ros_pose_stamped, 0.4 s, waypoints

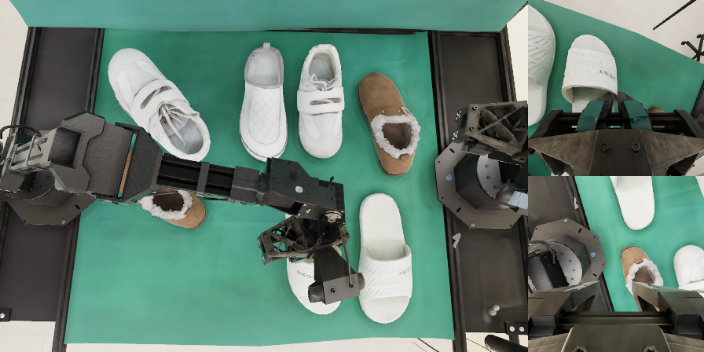R 1 -324 249, 1 1 -100, 25 97 1, 37. L -160 -46 96, -38 20 -90, -21 93 29, 6. Camera -149 10 767, 21 0 -98, 1 -100 0
right_pose: {position: {x: 0.0014, y: -0.3240, z: 0.2495}, orientation: {x: 0.124, y: 0.992, z: 0.007, w: 0.002}}
right_gripper: {position: 0.0371}
left_pose: {position: {x: -0.1601, y: -0.0461, z: 0.0959}, orientation: {x: 0.131, y: -0.967, z: -0.126, w: 0.181}}
left_gripper: {position: 0.0058}

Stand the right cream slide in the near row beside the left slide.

right_pose: {position: {x: 0.0014, y: -0.3239, z: 0.2495}, orientation: {x: 0.124, y: 0.992, z: 0.007, w: 0.002}}
right_gripper: {position: 0.0381}
left_pose: {position: {x: -0.1543, y: -0.0721, z: 0.0627}, orientation: {x: 0.013, y: -0.946, z: -0.118, w: 0.301}}
left_gripper: {position: 0.0000}
